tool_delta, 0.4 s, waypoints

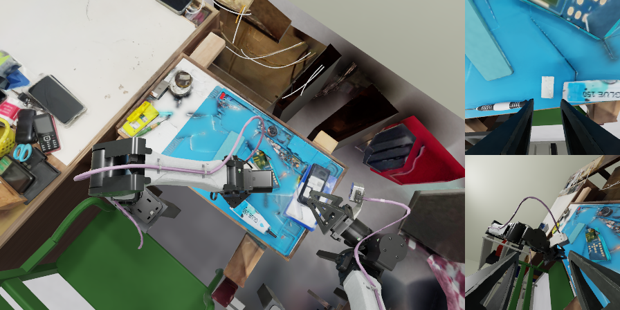R 198 744 74, -77 0 64, 31 88 36, 72. L -4 911 117, -1 100 1, 65 2 -76, 39. Camera 963, 0 97 24, 100 0 0

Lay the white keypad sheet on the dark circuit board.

R500500500500500500501 L502503517499501500499
